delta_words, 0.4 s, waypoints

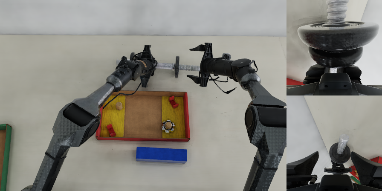R 207 820 523, -57 64 52, -6 60 -80, 98. L 49 861 539, 40 74 55, 6 -62 79, 24. Camera 909, 1 91 42, 100 -1 0

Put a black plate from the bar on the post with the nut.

R left 12 down 20 near 8 tipnear 3 ccw 1 tipleft 1 open 1 L right 3 up 5 away 1 tipright 1 close 24
